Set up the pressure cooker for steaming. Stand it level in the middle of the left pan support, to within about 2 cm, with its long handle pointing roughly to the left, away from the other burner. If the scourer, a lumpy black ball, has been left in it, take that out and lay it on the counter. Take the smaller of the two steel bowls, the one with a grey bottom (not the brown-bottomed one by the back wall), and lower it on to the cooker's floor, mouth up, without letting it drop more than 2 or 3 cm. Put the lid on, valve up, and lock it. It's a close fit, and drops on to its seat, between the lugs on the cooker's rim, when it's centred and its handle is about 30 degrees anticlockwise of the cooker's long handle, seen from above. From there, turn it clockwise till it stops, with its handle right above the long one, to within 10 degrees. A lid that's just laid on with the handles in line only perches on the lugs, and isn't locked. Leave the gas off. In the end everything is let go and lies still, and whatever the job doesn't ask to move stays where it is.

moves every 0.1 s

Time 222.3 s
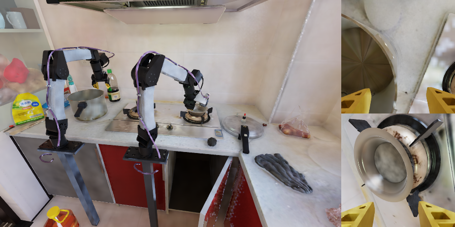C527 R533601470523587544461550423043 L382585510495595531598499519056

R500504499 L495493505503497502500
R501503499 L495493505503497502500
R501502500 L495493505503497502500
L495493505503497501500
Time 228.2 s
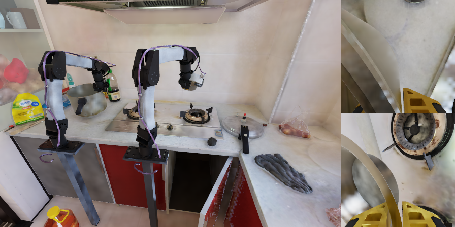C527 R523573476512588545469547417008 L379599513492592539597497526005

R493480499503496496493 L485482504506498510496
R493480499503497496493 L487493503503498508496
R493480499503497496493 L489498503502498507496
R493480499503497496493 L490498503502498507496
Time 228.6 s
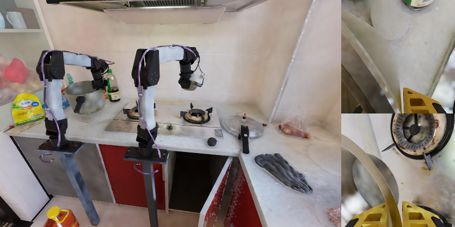C527 R522573476512588545470546417008 L378595513489591541597500526005

R493480499503497496493 L491498504502498507496
R493480500503497496493 L491498504503498507496
R493480500504497496493 L491498504503498507496
R495482499503497497493 L491498505503498507496
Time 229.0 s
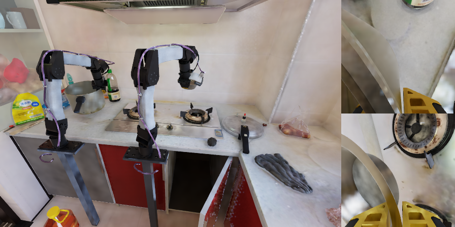C527 R521572476512588546471548417008 L378595513489591541597500526005

R497486499502498497493 L491498505503498507496
R497489500502498498493 L491498505503498507496
R497490500 L491497505503498507496
R497490500 L491498505503498507496
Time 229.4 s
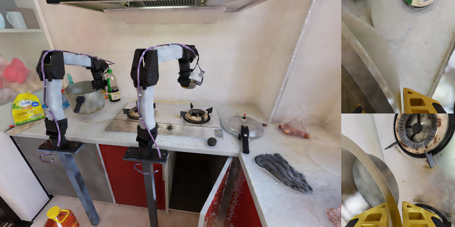C527 R521571476513588546472548417008 L378595513489591541597500526005

R497490500 L491498504503498506496
R497490500 L492498504503499506496
R497490500 L493498504503499505496
R497490500 L493498504502499505496
R497490500 L510489488497513507496
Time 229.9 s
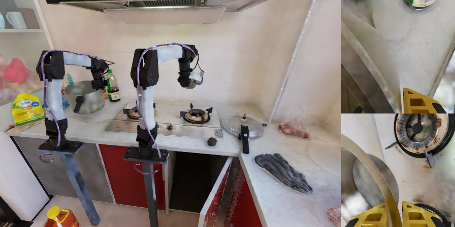C527 R521570476513587547472549417008 L377595513488591541597501526005

R498492500 L527480471491527508496
R498495500 L544467467492536508496
R499498500 L553456468495540505496
L556458474497539503496
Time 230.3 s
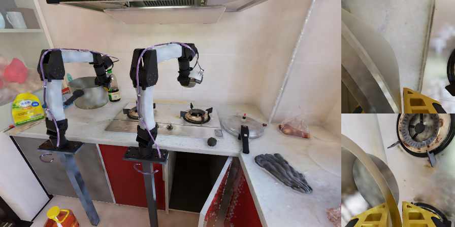C527 R521569476513587548473550417008 L391586504497593537600506493005

L556466479497538504496
L556475481498537504496
L558482483498537504496
L561494486497537504496
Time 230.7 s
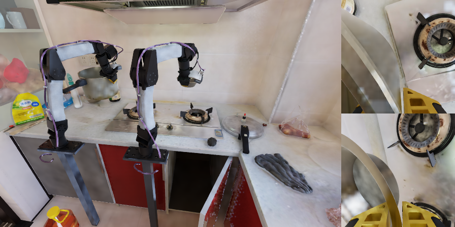C527 R521568476513587548473550417008 L409571495512592537590506456005

L565502490498537503496
L568510491499538502496
L570512491501538500496
L570513490502539498496
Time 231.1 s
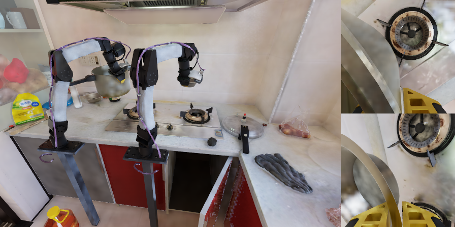C527 R521568476513587548473550417008 L425569487522594528567506426005

L571513491504539496496
L576518493507538493496
L581523494509537490496
L578526494508533488496
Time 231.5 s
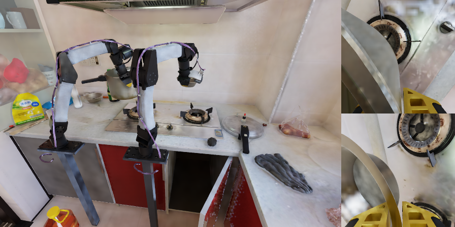C527 R521568476513587548473550417008 L439572477530594516536505407005

L576528495508530487496
L565527501506522488496
L554524505505515490496
L544517513506509489496
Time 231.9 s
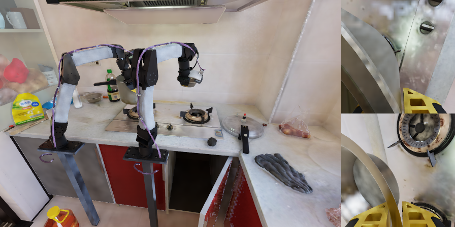C527 R521568476513587548473550417008 L448578469533594507514503401005

L537511518506504489496
L535508521507502488496
L536506521507501487496
L535506522507501487496
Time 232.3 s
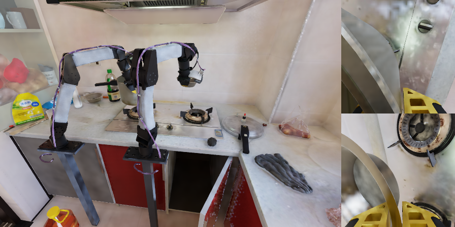C527 R521568476513587548473550417008 L448579469532594506512502401005

L535506522507501487496
L535505522507501487496
L536504522507501487496
L536504522507501487496
L538515521504501488496
L541527521502501490496
L543535521501501490496
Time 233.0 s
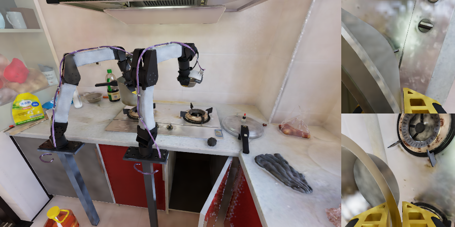C527 R521568476513587548473550417008 L449581469531595505512502401005

L545541520500501490496
L544540518500500489496
L542536516500500489496
L540531515501500488496
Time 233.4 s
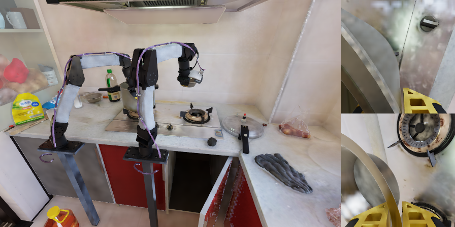C527 R521568476513587548473550417008 L450590470528596502512498401005

L538528515502500488496
L535528513502500488496
L531532511500500490496
L529530509500500491496
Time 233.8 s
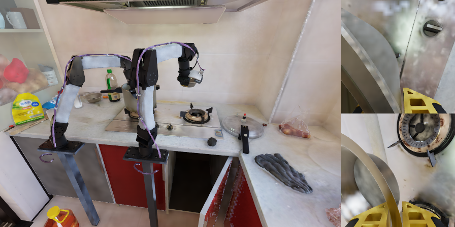C527 R521568476513587548473550417008 L453593471530595503512499401005

L526530507499500492496
L526530507499500492496
L527530507499500492496
L524538502495499495496
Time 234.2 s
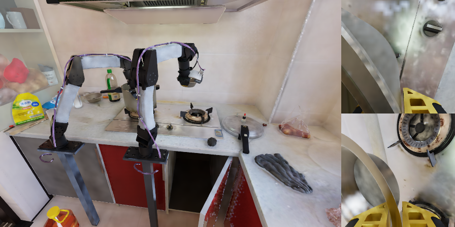C527 R521568476513587548474550417008 L452593471531595503512499401005

L521546496491499497496
L518553491487499499540
L514561485483499501540
R483490508502491496493 L499552465470496510533
R467479517505481492493 L483544444457495519508
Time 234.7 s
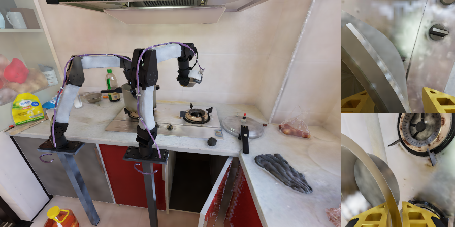C527 R518568477512586549478550417008 L453591473531595506512503401048

R453470522507473488493 L493523452460495515500
R449465522508470486493 L506510463465495509500
R451467520507470485493 L507502484473486494528
R452472519506470485493 L503501499478478481528
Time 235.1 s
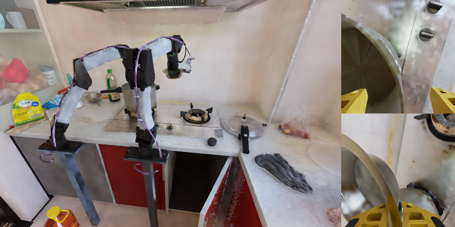C527 R501557484506580559511558419008 L452578472532595503514498401071

R452479518503470484493 L485502501482475476515
R452483517502470483493 L482483513492474467500
R453486516501470482493 L484471513501477462500
R456491516500471480493 L487472512504482461500
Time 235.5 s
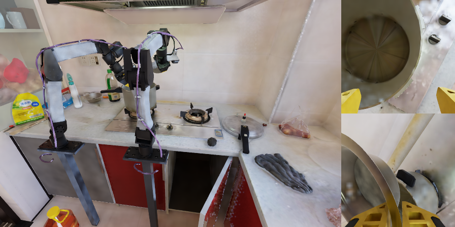C527 R482549488497576565546558433008 L435565475550583523538503408078

R459499515498473479493 L486482510505485462500
R461507517497474477493 L486488512506487463500
R465514518495476475493 L484490511509489464500
R467517518494477474493 L484485510512491463500
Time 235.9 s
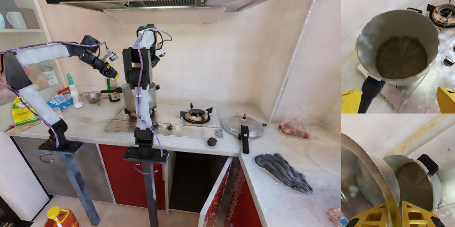C527 R465546490491576564575548454008 L418552476563557552558511419078

R470518517494478472493 L500495510505497471500
R471519516494479471493 L517507510498503479500
R473522515493480470493 L531521511491508486500
R474524515493480469493 L532536509486510490500
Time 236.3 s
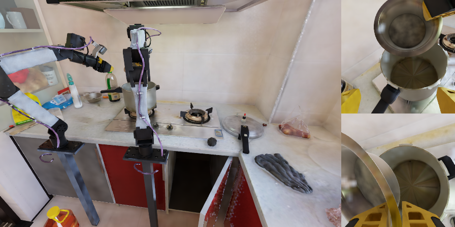C527 R451547493492579561594527477008 L413542477566537565565515426078

R488523512494488475493 L531542507484510492500
R502522510495496483493 L530544506483511493500
R512517508496502489493 L530544506483511494500
R513515509497504492493 L530544506483511494500
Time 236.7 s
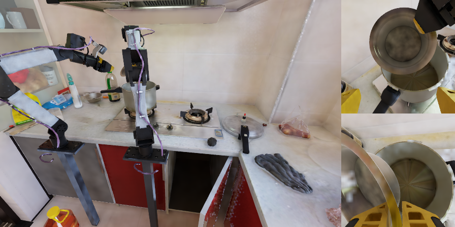C527 R447549493496581559598514488008 L413541478566536566565515426078

R512514509497504493493 L530544506483511494500
R510514510497504494493 L530544506483511494500
R510514510497504495493 L530544506483511494500
R510514511498504495493 L530544506483511494500
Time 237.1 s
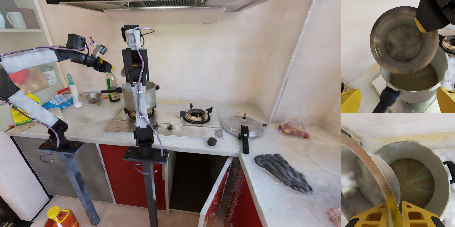C527 R447549492497581559598513488008 L414543478567537564565513425078

R509515511497504495493 L528541504484510494500
R509515511497504495493 L524531501487510494500
R509515511497504496493 L519516497491509494500
R509515511497504496493 L517505496494509494500
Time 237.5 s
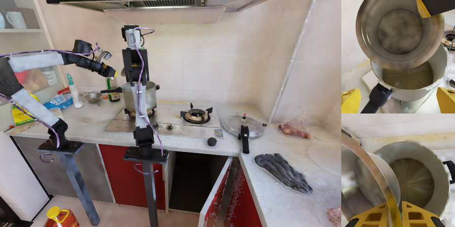C527 R447549492497581559598513488008 L417551480568542560564506424078

R508515511497504496493 L516506496495508494500
R509515511497504496493 L515507496495508495500
R509515511497504496493 L515507496495508495500
R508515511497504496493 L514509495494508496500
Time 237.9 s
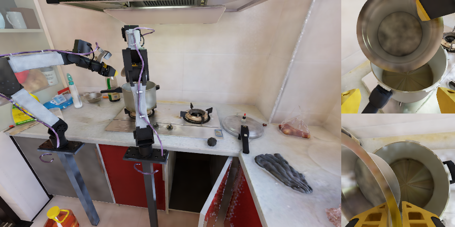C527 R447549492497581558598513488008 L417550480568541561564506424078

R508515511497504496493 L514509495494508496500
R509515511497504496493 L514509495494508496500
R509515511497504496493 L514509495494508496500
R508515511497504496493 L514509495494508496500
R508515511497504496493 L514509495494508496500
R508515511497504496493 L513509495495508497500
R508515511498504496493 L511508496496507497500
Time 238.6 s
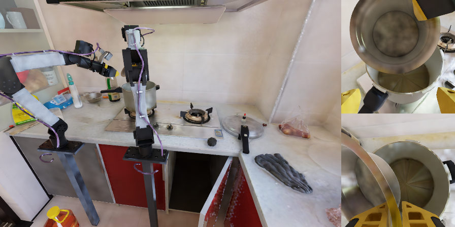C527 R447549492497581558598512487008 L419551480571542557562502422078

R508515512498504496493 L508505496497505498500
R508513511498503496493 L506501496498504498500
R507512510498503497493 L505501496499504499500
R507512509498503497494 L505501496499504499500
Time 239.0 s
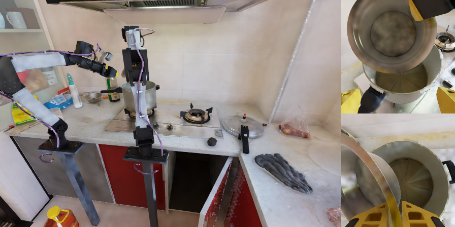C527 R448550493498582558599511487008 L419552480571542556562501421078

R507510509499503497494 L505501496499504499500
R507510508499503497493 L505501497499504499500
R507510508499503497494 L505501497499504499500
R516524512494505495494 L505501497499504499500
R524539516489508493494 L505501497499503499500
R527553518485509492494 L504501497499503499500
R528561516482509491494 L504501497
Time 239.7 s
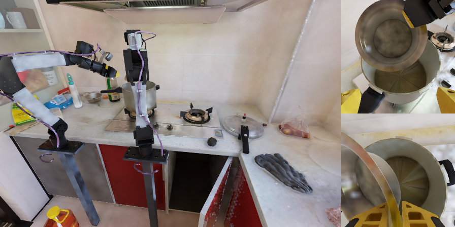C527 R450556496502585553598508483008 L419552479572542555561500421078

R521562509481506492494 L503501497
R516565502480504493494 L503501498
R512566500480503494494 L503501498
R510567500480503495494 L503501498
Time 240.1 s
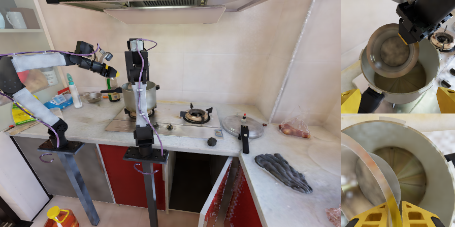C527 R453572498507592538598501480008 L420552479572542555561500420078

R508565505484504497494 L503501498
R505564509487504499494 L503501498
R504557508490504500494 L503501498
R503550508492504501494 L502500498
